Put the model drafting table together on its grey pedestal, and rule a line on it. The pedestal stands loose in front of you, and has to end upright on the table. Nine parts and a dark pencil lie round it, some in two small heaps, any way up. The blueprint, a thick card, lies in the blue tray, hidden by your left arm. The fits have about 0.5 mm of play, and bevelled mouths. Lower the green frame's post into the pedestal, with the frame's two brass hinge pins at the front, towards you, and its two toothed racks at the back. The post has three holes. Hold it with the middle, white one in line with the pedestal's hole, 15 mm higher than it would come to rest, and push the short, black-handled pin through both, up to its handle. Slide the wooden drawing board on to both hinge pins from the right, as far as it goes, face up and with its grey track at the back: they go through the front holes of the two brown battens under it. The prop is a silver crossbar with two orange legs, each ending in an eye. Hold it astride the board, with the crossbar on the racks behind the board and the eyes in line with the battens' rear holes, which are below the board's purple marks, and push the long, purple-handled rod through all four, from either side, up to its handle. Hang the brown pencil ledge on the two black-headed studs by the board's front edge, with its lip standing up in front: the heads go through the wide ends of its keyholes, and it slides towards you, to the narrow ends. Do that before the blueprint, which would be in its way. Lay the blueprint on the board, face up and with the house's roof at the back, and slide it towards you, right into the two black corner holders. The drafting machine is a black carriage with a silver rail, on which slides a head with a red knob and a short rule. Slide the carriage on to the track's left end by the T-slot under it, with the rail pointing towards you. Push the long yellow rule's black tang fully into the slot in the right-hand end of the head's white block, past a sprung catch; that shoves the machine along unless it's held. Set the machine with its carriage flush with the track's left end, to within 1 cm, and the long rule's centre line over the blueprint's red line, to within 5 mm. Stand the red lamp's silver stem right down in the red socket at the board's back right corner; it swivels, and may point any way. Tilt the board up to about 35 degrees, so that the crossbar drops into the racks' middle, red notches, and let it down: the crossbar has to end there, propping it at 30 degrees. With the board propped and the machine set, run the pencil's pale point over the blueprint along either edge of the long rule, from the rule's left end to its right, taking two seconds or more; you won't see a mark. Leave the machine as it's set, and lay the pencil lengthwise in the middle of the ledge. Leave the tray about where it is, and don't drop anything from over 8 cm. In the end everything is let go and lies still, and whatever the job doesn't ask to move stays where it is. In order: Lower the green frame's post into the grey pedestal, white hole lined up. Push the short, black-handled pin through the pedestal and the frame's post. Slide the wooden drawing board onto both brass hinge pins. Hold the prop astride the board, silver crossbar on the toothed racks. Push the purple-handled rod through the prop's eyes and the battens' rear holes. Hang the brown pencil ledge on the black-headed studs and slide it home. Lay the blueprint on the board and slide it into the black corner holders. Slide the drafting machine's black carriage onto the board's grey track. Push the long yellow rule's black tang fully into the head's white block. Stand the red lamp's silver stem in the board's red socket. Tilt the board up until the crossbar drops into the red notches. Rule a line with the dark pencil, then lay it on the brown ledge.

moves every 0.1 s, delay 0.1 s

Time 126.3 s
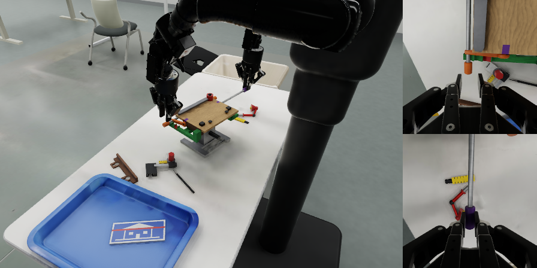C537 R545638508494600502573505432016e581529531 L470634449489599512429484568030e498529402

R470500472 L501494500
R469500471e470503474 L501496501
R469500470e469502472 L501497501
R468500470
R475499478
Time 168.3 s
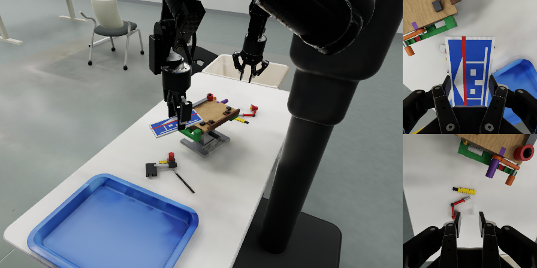C537 R543621494491599511591513460032e570508515 L484616416496600501453498588064e504502386

L523493545500490498490
L525494551501489498490
L520496542501491498490
L522499544501491498490e511501534
L523502546501490498490e510504535
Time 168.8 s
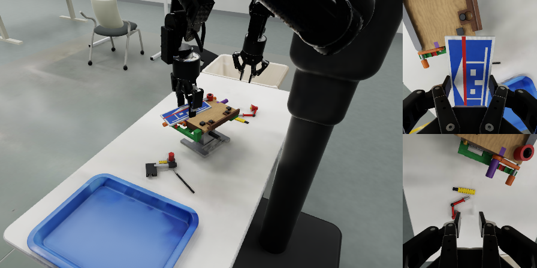C537 R543621494491599511591513460032e570508515 L491614429499600501445498583064e507501396

L525504551501489498490
L520504542501491498490
L522507544501491498490
L524511545501491497490
L526514549501490497490
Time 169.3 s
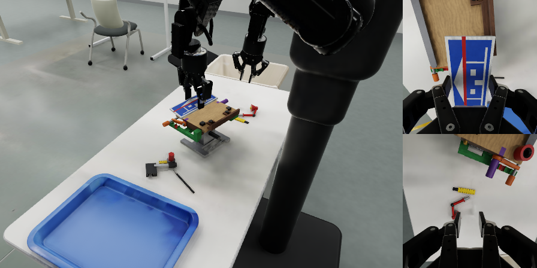C537 R543621494491599511591513460032e570508515 L496616441500600502438498578064e509504404

L521512540500491498490
L521516539500492498490e497525520
L519518536500492498490e496527517
L518519534500493498490
L517518530500493498490
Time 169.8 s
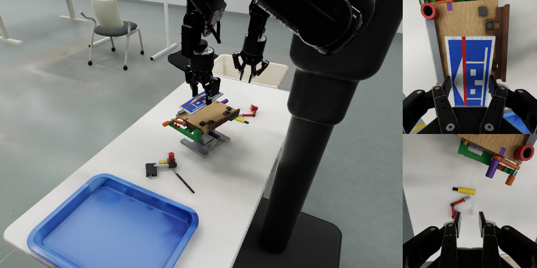C537 R543621494491599511591513460032e570508515 L502620453501600503432499573064e509509411

L513515524500494498490
L510515518500496499490
L507515513500497499490
L505515509e495518504
L504514506e494517502
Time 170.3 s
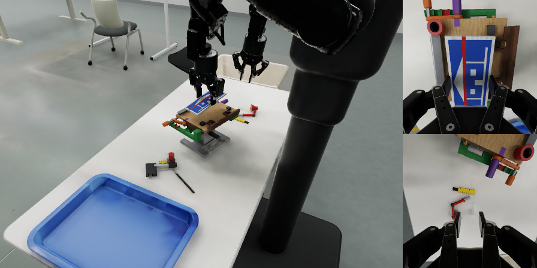C537 R543621494491599511591513460032e570508515 L505625459503600503429500570064e509515414

L503513505
L501512503
L501511503
L501510502
L500509502
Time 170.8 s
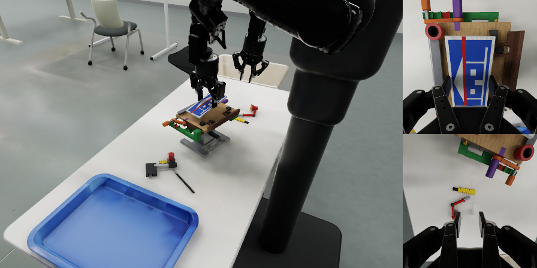C537 R543621494491599511591513460032e570508515 L506628460503600503428500570064e508519415

L500506501
L500504501
L499503500
L499502500
hold
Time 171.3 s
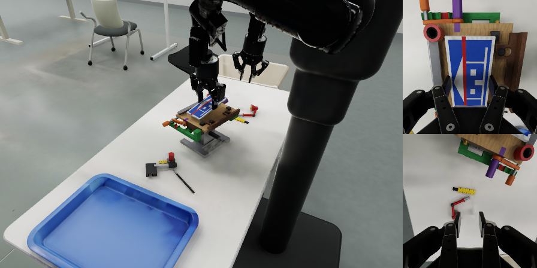C537 R543621494491599511591513460032e570508515 L506630460503600503428500569064e507521415

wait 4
L500501501500499500490
L501503501
L501505502
L501507502
L501507502
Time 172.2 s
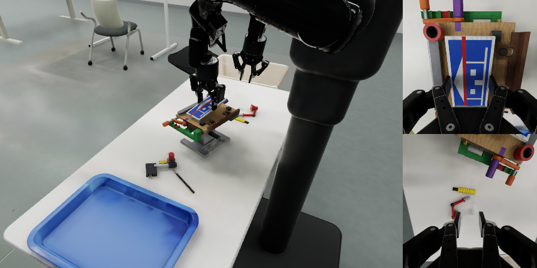C537 R543621494491599511591513460032e570508515 L506631460503600503428500569064e507522416

L501507501
L501507500
L500506500
L500506500
L500506500e496508497
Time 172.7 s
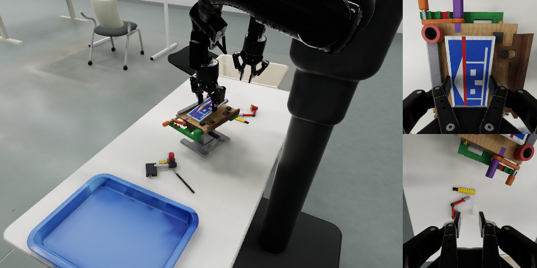C537 R543621494491599511591513460032e570508515 L506633461503600503428500569064e507524416

L500506500e496508497
L500506500
L500506500
L500506500
L500506500
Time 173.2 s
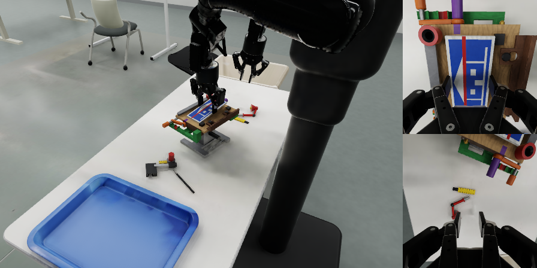C537 R543621494491599511591513460032e570508515 L506634461503600503428500569064e507525416

L500506500
L500505500
L500504499
L500503499
hold
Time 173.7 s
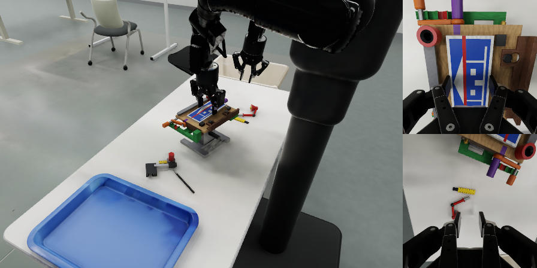C537 R543621494491599511591513460032e570508515 L506636461503600504428500569064e507527416

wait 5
L499500499498499502490
L498501499496499503490
L498501499496499503490
L499500500497499502490
hold
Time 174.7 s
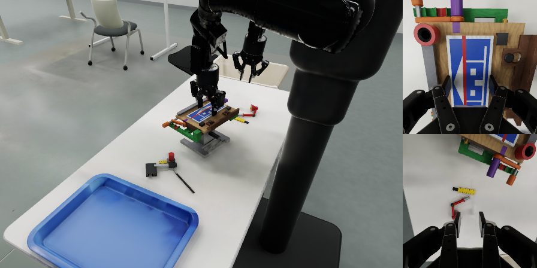C537 R543621494491599511591513460032e570508515 L506637461501600501427500568064e507527417

hold
hold
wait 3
L499498499
L498498499
L498498499500500501514
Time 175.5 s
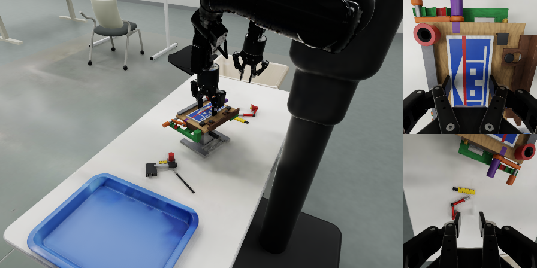C537 R543621494491599511591513460032e570508515 L506637461501600500427500568064e508528418

L498498499500500501508
L499497500500500501506
L499497501
L499497501
L499497501
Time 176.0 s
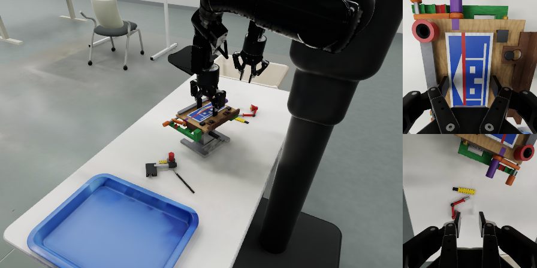C537 R543621494491599511591513460032e570508515 L506636460500600500427500568072e508527417

L501498501501500498500
L503499500501500495500
L504500500501500495500
L503500500501500496500
L502501500
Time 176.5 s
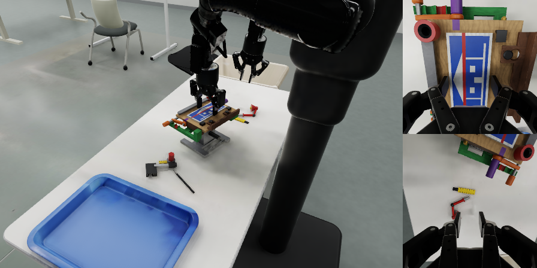C537 R543621494491599511591513460032e570508515 L506636460502600501427501568072e507527417

L502502499
L501502499
L501502499
hold
hold
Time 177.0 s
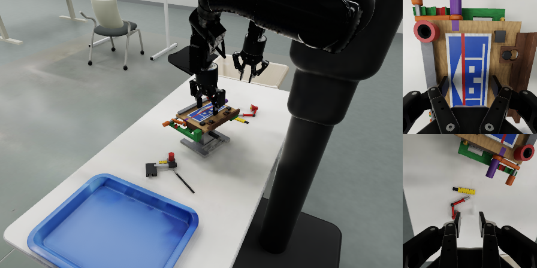C537 R543621494491599511591513460032e570508515 L506636460504600501427502568072e507527416

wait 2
L501500499
L503500498
L504500496
L506500495
L506500494
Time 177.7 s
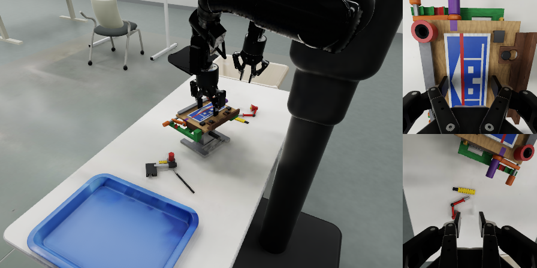C537 R543621494491599511591513460032e570508515 L507636459504600501427502568072e507527416

L507500494
L506499494
L507499494
L507499494
L508499494
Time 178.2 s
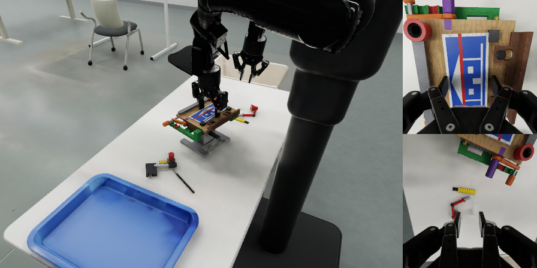C537 R543621494491599511591513460032e570508515 L508637458503600501427502568072e506527415

L507499495
L507499495
L500500500500500500500
hold
hold
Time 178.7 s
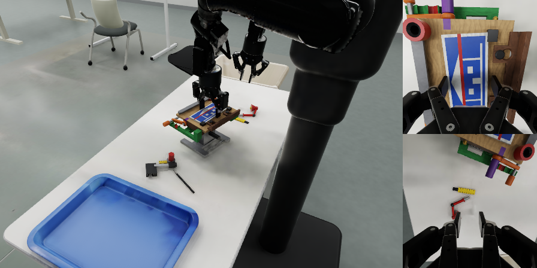C537 R543621494491599511591513460032e570508515 L508636458502600502427500568072e506526415

hold
hold
hold
hold
hold
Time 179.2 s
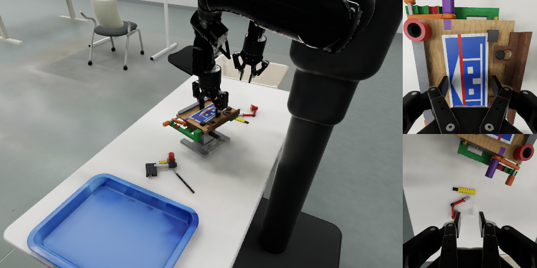C537 R543621494491599511591513460032e570508515 L508636458503600502427501568072e506526415

hold
L500499500
L499499501498501500500
L500499502
L501499503
L501499503
L501499502
L502499500
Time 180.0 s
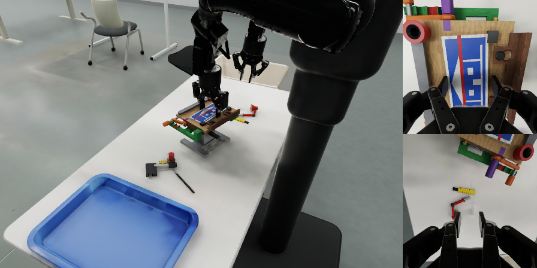C537 R543621494491599511591513460032e570508515 L509637458503600500427502569072e507527416

L502499498
L503499496
L504499494
L505499493
L505499493
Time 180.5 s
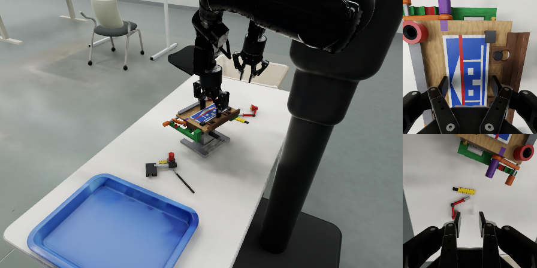C537 R543621494491599511591513460032e570508515 L509637457503600500428502569072e506526416

L503499494
L503499494
L500500500
L500500500500500500500
hold
